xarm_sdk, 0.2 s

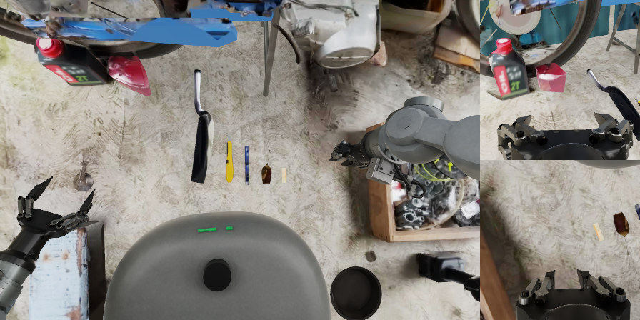R 351 -320 162, -9 3 -100, 34 94 0, 34. L 298 328 240, 77 -24 -59, -29 -96 2, 97. Camera 305 0 894, 7 -8 -99, -1 -100 7
right.set_servo_cartesian([351.2, -320.4, 162.5, 180.0, -5.6, 160.2])
right.set_gripper_position(302)
left.set_servo_cartesian([298.3, 327.6, 240.5, 178.3, -54.0, -15.4])
left.set_gripper_position(850)

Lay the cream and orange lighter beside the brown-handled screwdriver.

finish()
